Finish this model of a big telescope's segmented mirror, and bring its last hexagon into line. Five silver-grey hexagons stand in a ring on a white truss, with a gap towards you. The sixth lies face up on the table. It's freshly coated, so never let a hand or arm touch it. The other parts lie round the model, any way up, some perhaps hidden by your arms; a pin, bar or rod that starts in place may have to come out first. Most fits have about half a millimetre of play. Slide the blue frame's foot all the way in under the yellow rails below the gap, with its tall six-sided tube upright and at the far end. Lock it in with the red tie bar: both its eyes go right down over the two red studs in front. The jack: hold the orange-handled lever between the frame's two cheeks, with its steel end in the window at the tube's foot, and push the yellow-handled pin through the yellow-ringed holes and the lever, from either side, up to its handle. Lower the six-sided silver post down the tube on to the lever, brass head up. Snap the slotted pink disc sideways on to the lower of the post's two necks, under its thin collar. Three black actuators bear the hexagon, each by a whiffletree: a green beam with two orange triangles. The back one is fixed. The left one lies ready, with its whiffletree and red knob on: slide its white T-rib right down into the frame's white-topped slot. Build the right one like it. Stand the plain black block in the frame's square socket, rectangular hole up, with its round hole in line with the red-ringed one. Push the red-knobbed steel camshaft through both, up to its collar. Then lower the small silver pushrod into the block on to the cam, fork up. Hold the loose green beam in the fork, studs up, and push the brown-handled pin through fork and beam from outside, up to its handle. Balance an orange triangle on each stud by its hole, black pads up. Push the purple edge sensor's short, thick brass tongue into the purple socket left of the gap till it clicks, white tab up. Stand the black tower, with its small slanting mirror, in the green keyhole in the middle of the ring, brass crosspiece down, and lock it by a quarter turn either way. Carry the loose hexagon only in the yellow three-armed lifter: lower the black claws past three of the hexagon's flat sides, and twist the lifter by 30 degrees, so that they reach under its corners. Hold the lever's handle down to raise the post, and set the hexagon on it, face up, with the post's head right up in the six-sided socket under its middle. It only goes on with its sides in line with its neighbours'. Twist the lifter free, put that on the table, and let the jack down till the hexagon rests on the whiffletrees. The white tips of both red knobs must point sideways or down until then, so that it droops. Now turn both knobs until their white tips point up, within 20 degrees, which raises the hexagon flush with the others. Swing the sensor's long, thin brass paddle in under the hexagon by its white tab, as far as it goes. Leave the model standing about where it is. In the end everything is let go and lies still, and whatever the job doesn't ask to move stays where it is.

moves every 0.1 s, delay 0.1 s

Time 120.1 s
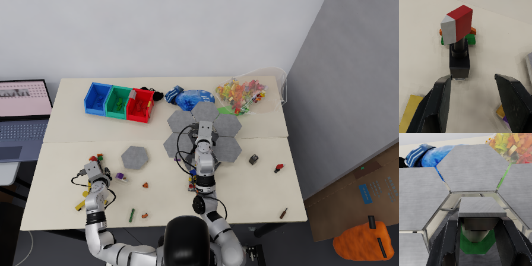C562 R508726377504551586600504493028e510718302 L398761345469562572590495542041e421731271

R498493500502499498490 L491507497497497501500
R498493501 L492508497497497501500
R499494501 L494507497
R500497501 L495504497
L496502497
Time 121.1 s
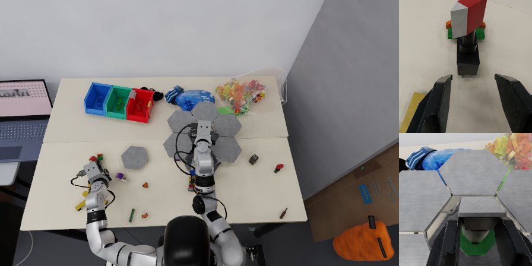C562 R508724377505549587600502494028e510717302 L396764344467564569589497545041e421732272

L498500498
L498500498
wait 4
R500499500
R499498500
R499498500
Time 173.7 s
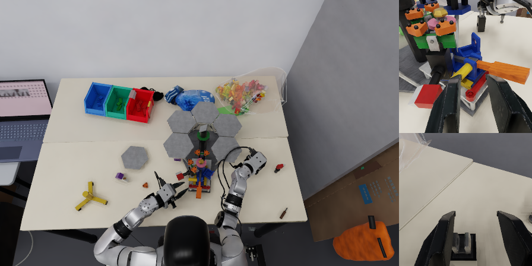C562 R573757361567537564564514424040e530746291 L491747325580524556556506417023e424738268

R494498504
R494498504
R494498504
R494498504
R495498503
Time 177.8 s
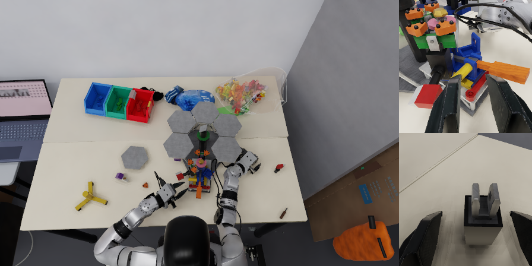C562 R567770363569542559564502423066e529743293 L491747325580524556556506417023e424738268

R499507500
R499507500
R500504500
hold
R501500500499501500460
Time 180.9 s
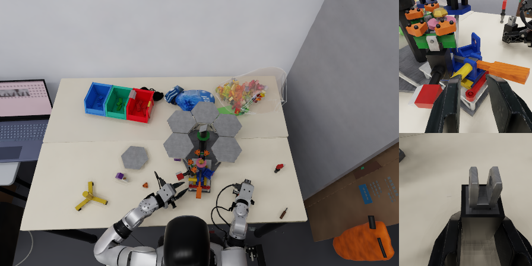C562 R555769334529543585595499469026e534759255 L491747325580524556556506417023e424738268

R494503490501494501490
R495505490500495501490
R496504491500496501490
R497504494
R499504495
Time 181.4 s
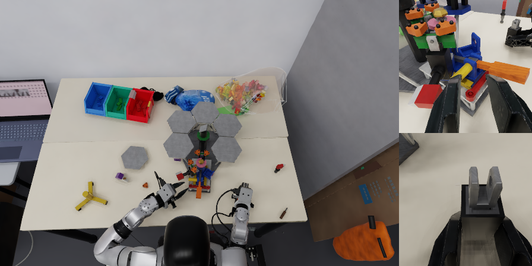C562 R552770331521543588597499477026e535759251 L491747325580524556556506417023e424738268

R500505496
R501508495
R502507496
R502505496
R501504495
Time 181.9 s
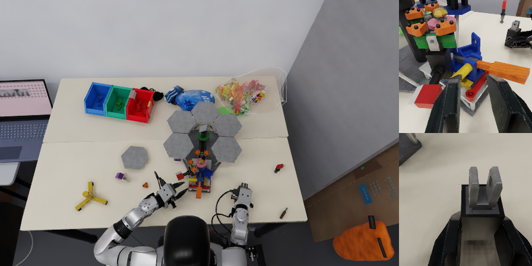C562 R552771331520542588598499478026e535758250 L491747325580524556556506417023e424738268

R501503495
R502503495
R501502497
hold
hold
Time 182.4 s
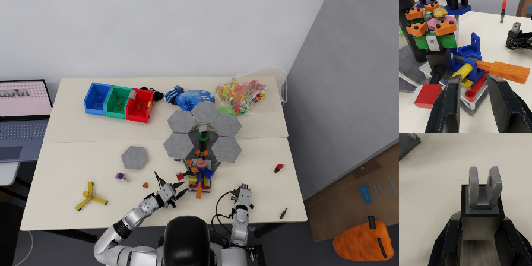C562 R552772330520543588597499478026e535758249 L491747325580524556556506417023e424738268

hold
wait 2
R501500500500500500540
R501500500500500500540
R501500500500500500538
R500500500500500500518
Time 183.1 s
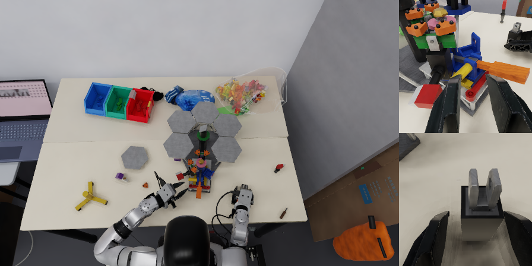C562 R552772330520543588597500478059e535758249 L491747325580524556556506417023e424738268

hold
hold
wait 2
R499499500500492500500
R498498500499484500500
R498497499499479501500
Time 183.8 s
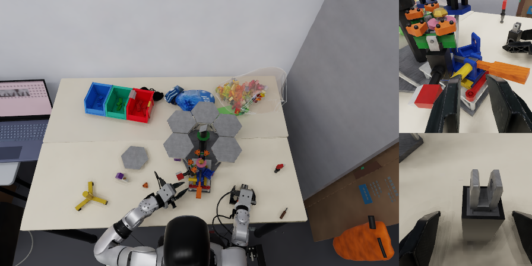C562 R552771330516543589599499483070e537758249 L491747325580524556556506417023e424738268

R498498499498478501500
R499498499498478502500
R500497499499479501500
R501497498499479501500
R501497498499479501500
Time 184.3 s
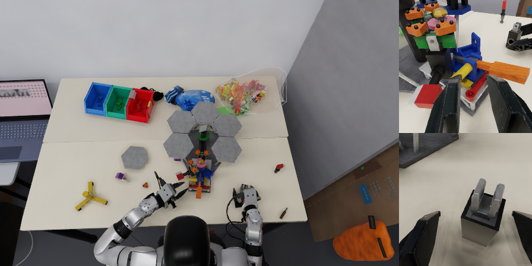C562 R550770330484545588598499518070e550754248 L491747325580524556556506417023e424738268

R503496499499479500500
R503496499499480501500
R504494500500480500500
R504495499500480500500
R505494500500479500500
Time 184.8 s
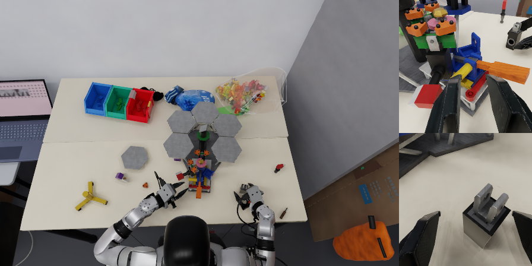C562 R549768329455547576586500551070e560748252 L491747325580524556556506417023e424738268

R503496499499479500500
R504495499499479500500
R505496499500479500500
R506496499500480500500
R506497498499480499500
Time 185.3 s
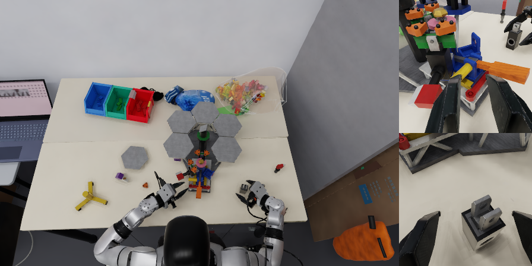C562 R549766329431547556563500578070e565743261 L491747325580524556556506417023e424738268

R506497498499482498480
R507497498499484498480
R507498498500485498489
R507497499500485498500
R507498499500485498500e503473531
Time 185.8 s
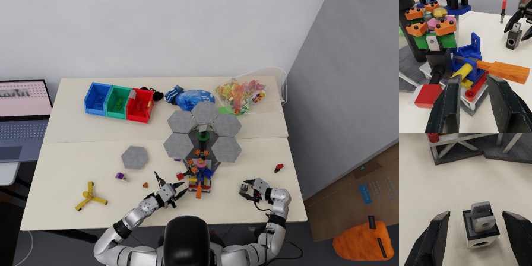C562 R549765328419548533537500593051e565738272 L491747325580524556556506417023e424738268

R508497499499486498500
R508499498499493500500
R508501499
R507502500
R507498503
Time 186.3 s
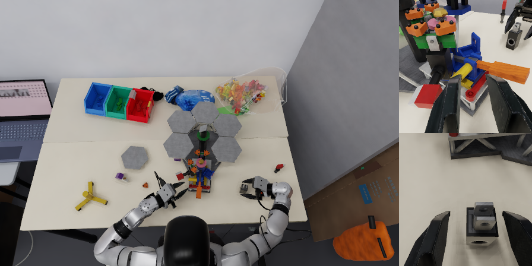C562 R549765327415550518521501598051e565730282 L491747325580524556556506417023e424738268

R507496504e502500497
R508495505e502500497
R505495505e502501497
R503496504e501502497
R502498502e501502497
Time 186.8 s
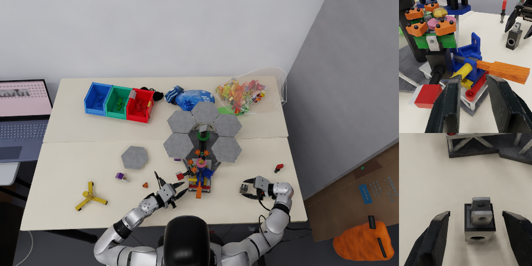C562 R550764328416550520523500597051e565729283 L491747325580524556556506417023e424738268

Re501503496
Re501503496
Re501503496
Re501503496
Re501503496
R500500500500500500460
R500500500500500500460
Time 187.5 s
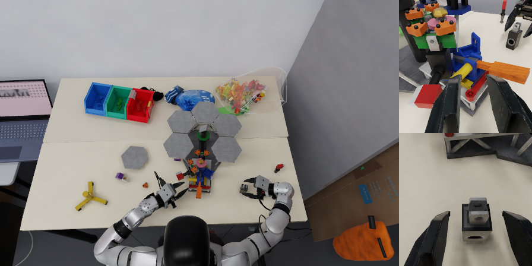C562 R550764328416550520523500597044e565729283 L491747325580524556556506417023e424738268

R500500500500500500464
R500500500500500500476
R500500500500500500476
R500500500500500500476
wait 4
R500494500
R500488500
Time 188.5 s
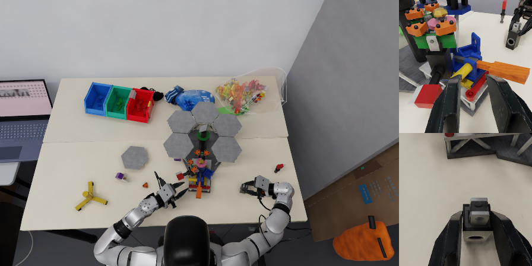C562 R551764328416550520523500597026e566728283 L491747325580524556556506417023e424738268

R498484500
R496484500
R485478506499503508490
R476472513498507514490
R463464517497508517490
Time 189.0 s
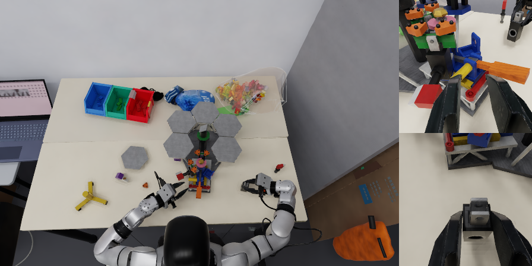C562 R549756329415548522525501597026e569723279 L491747325580524556556506417023e424738268

R459459519496509517490
R459454514495508512490
R458452512495506509490
R459450507496505504490
R458451505496505502490
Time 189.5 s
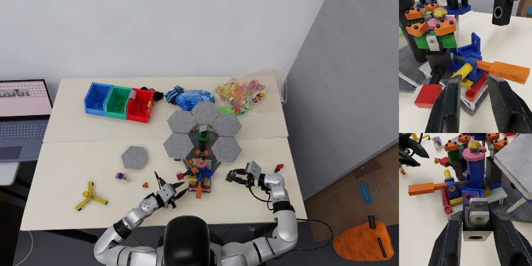C562 R533739335411535530537513592026e572715277 L491747325580524556556506417023e424738268

R461463507498509496490
R461477510500511492490
R471501510502511489490
R481514510503510490490
R487519509503507492490
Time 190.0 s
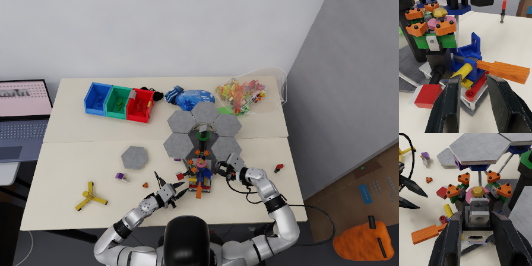C562 R518729339421544542551509586026e571709279 L491747325580524556556506417023e424738268

R491517507503505493490
R494515505503503494490
R495510504504502496490
R496507503504501497490
R494503504504501498490
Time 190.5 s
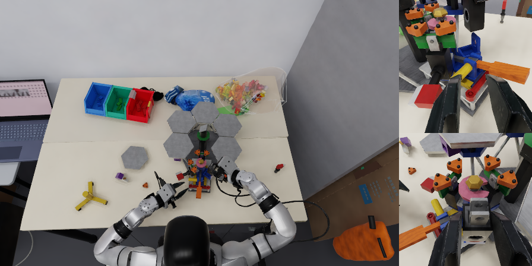C562 R515737341428550548557504582026e570712281 L491747325580524556556506417023e424738268

R493501505503500499490
R492500506
R493499507
R494499508
R496498506
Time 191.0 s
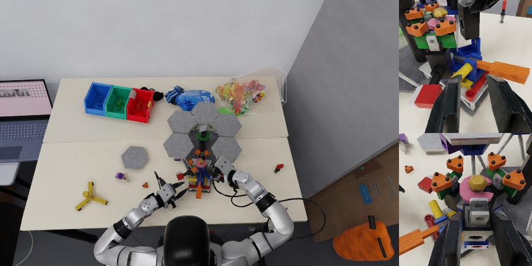C562 R513740342429550548557502582026e569713283 L491747325580524556556506417023e424738268

R498496504
R499495503503500500490
R498494503503500500490
R498494503503500500490
R498494503
R499495503
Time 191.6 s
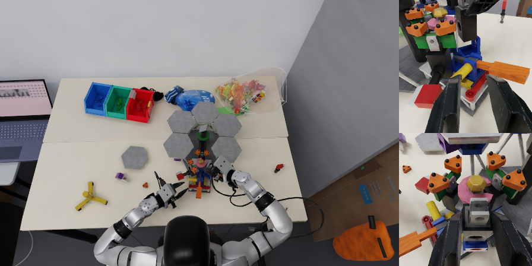C562 R512740342429551549558502582026e568714284 L491747325580524556556506417023e424738268

R499495502
R499496501
R499498500
hold
hold
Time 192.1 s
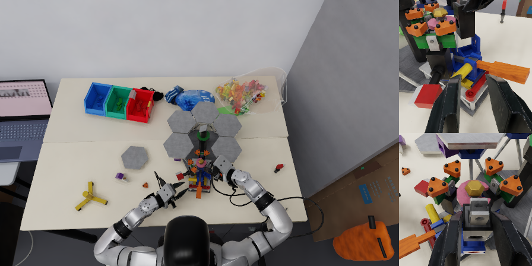C562 R512739343429550550558500582026e568714284 L491747325580524556556506417023e424738268

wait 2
R499500500500499499490
R499502500
R500505500
R501508499
R502509499
R502510499
R502510499
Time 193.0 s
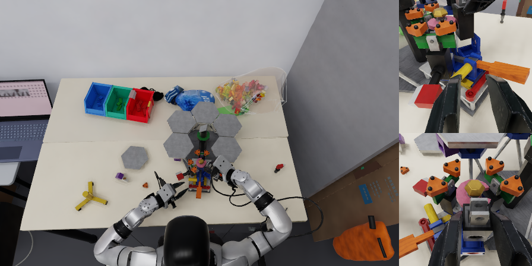C562 R512740343429549550557499582026e568715284 L491747325580524556556506417023e424738268

R502509498
R502509498
R502509498
R502509498
R501509498
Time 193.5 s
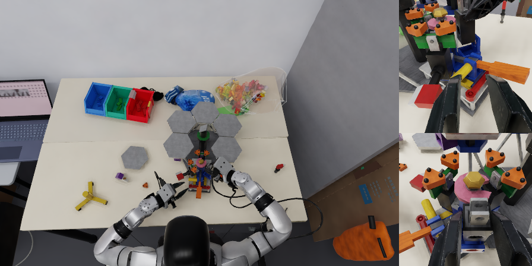C562 R513743343429549550557499582026e568716284 L491747325580524556556506417023e424738268

R500509498
R500510498
R501510499
R501510499
R501509499
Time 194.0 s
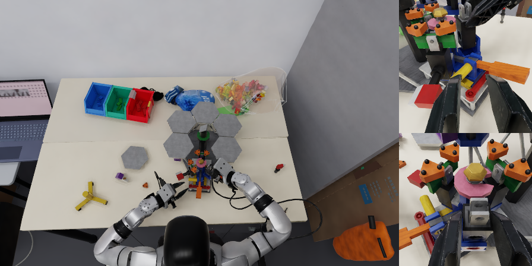C562 R513745343429549550557499582026e568717283 L491747325580524556556506417023e424738268

R501510499
R500510499
R500510499
R500510498
R501510498
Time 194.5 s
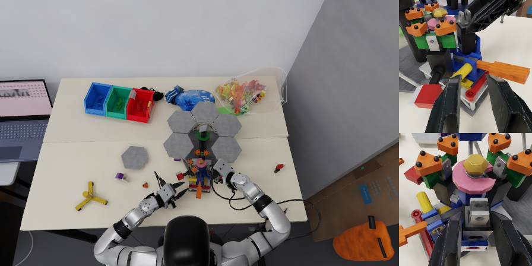C562 R513747343429549550557499582026e568718284 L491747325580524556556506417023e424738268

R501511498
R501511498
R502511497497500499490
R502511496497501499490
R502510496496501499490
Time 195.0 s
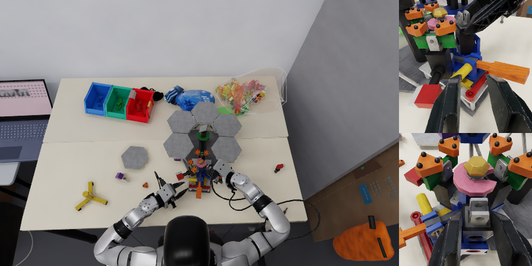C562 R512748343428547551556498583026e568719284 L491747325580524556556506417023e424738268

R502510496496501498490
R503511497496501498490
R503510497496501498490
R502509497497500498490
R502507498
R501505499498500499490
R500503499499501500490
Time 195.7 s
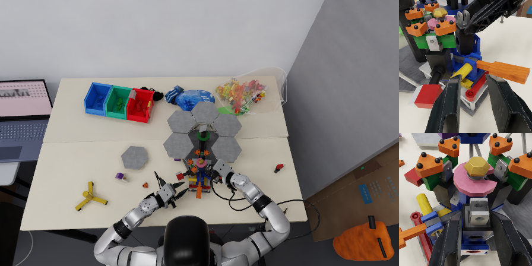C562 R512748343428547551556498583026e568719284 L491747325580524556556506417023e424738268

R500501500
R501500500
R502499499
R503498497497501499490
R504498495495501498490
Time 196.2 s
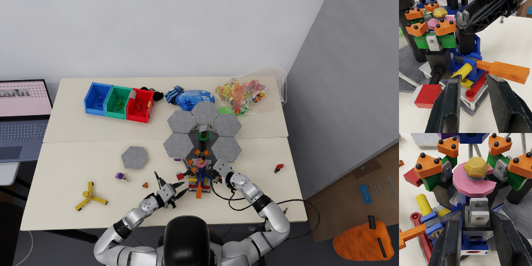C562 R512748343428548551557498582026e568719284 L491747325580524556556506417023e424738268

R503497496496500499490
R501497499
R501496500
R501496501
R501496501
R501496501
R501496501
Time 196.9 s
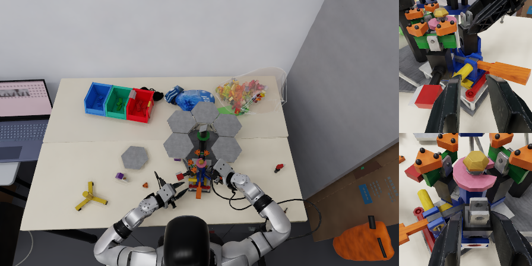C562 R513748342429551549557501582026e568718284 L491747325580524556556506417023e424738268

R501497501
R500497501
R500498501
hold
hold
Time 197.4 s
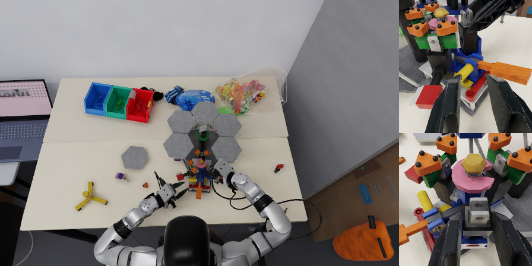C562 R513747342429551549558501582026e568717283 L491747325580524556556506417023e424738268

hold
R500498498501500500490
R500497497502499500490
R499498497
R499501498
R500502498
R500502498
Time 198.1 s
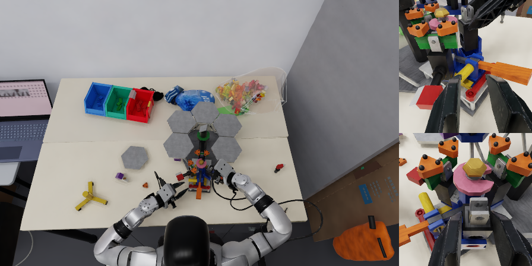C562 R513746342429550550557499582026e569717283 L491747325580524556556506417023e424738268

R500503498
R500505499
R500506499
R500507499
R500508499
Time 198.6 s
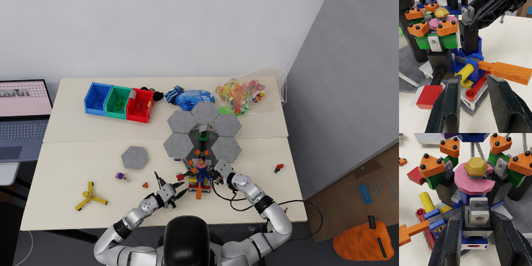C562 R513746342429549550557499582026e569717283 L491747325580524556556506417023e424738268

R500508500
R500508500
R500508500
R500508499
R499509499
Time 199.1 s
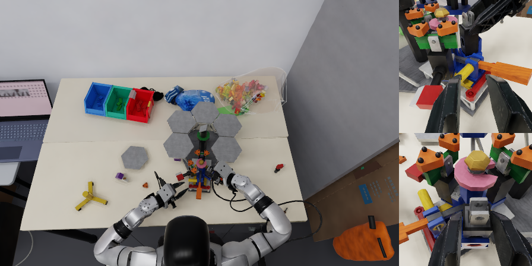C562 R513748342428549550557499582026e569718283 L491747325580524556556506417023e424738268

R500508500
R500506500
R500504500
R500503500
R500503500
R500503500
R500502500
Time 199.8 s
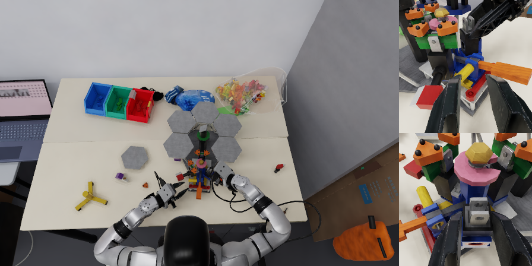C562 R513750342428550549557500583026e568719283 L491747325580524556556506417023e424738268

hold
hold
R500501502
R500501504
R501501503
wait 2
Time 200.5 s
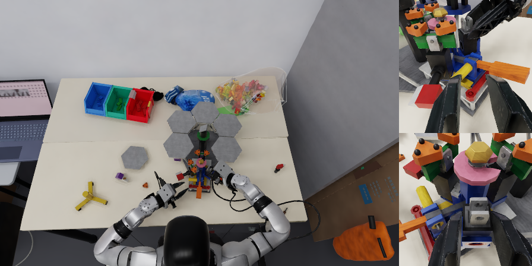C562 R513750342428549549556500583026e568719283 L491747325580524556556506417023e424738268

hold
R500501500500501499514
R500501500500501499511
R500501500500500499508
R497497499
R498497500
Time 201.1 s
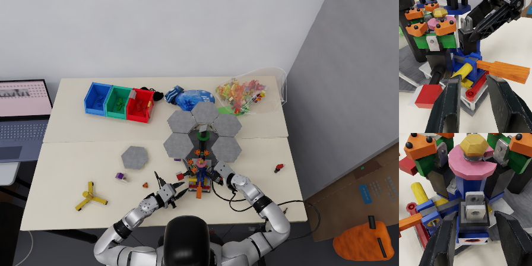C562 R514751343430551550558499582035e568719283 L491747325580524556556506417023e424738268

R498497500
R498497500
R499498500
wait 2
R503496498 L509496496499493497500
R507494495 L517491491498486494500
R510492493 L527491493496482493500
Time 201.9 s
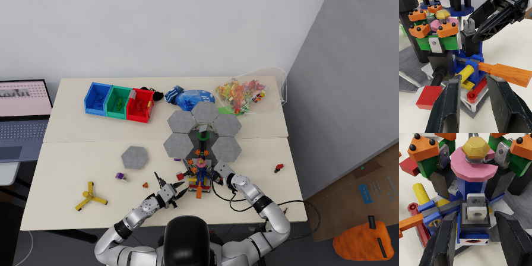C562 R514750342430551550557498582035e568719283 L492746325577522560560506421023e425740268

R510492491 L530494500494482495500
R510492491 L531499513495484499500
R511492492 L531505519495486502500
R513492488503496495500 L524511521496489504500
R515492483507492489500 L517513519496492505500
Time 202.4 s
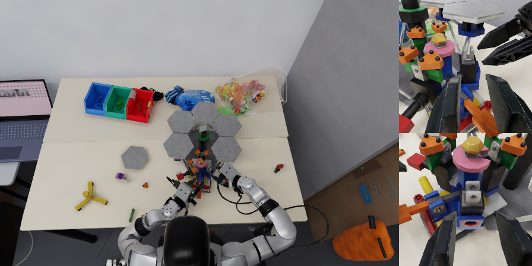C562 R519747339430551550557497582035e571714278 L505742330561520577579497438023e440749277

R515494481508489484500 L512510517498495505500
R513498482508488482500 L511506516500496504500
R513502484506487481500 L507504510500498503500
R515504486504488480500 L504501504
R517507487502489479500 L502499500
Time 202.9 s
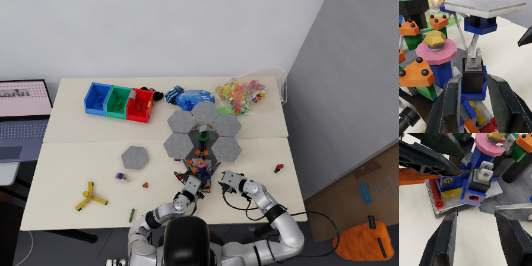C562 R525744332435561545539476589035e573707272 L509746336554526580583499444023e448750282

R518509488501490479500 L503498499
R520512488499490478500 L503497499
R522512489499491478500 L503497499
R525512490498492477500 L502498499
R526511491498492477500 L502498499
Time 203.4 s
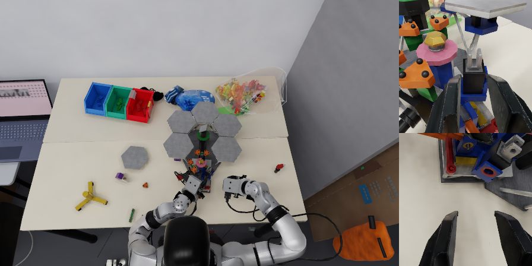C562 R532747327449578536513465593035e573703270 L509746336554526580583499444023e448750283

R528510494497493476500 L501499499
R530509495497494476500
R532508498496495476500
R533508499496496476500
R536505503497498476500
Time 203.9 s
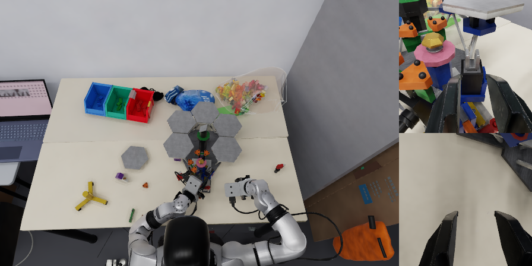C562 R541749325474592529488467593035e573702271 L510746336554525580583499444023e449749283

R538504505497499475500
R540502509497501475500
R541501512497502475500
R543500515497504474500
R544500516496505474500
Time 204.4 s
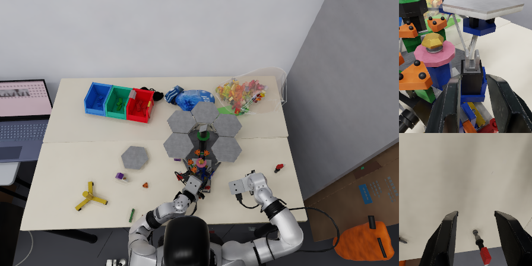C562 R555749329506596527474475593035e571705276 L510746336554525580583500444023e449749283

R546501518496507474500
R546501520497508475500
R543502521498508476500
R540502519498508478500
R531502514498507482500
